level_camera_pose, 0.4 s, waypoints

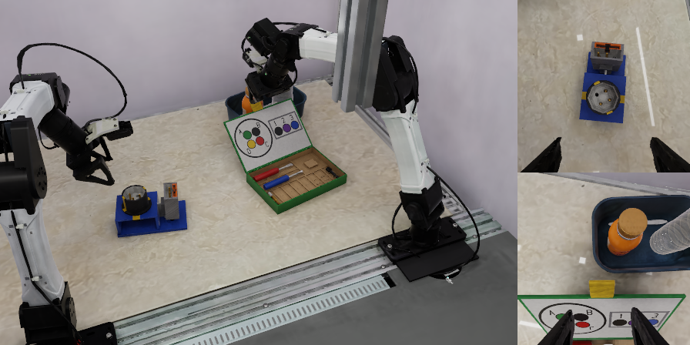R 1 736 1186, -28 85 44, 84 0 54, 53. L -336 733 890, 49 86 12, 26 -1 -97, 79. Camera 909, 0 64 77, 100 1 0
R500684547472585544584500554053 L416683473549586512526499403079

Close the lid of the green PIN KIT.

R497690551471584545584500554052 L416683473549586512526499403080
